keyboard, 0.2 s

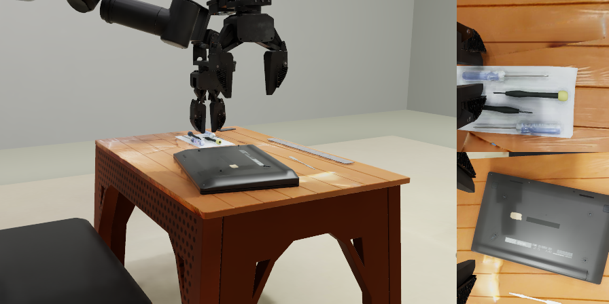R 39 126 1009, 1 100 0, 88 -1 48, 82. L -58 258 1457, 0 100 1, -87 1 -49, 24. Camera 284, 0 22 98, 100 1 0

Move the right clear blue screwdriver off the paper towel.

L> a1 f4
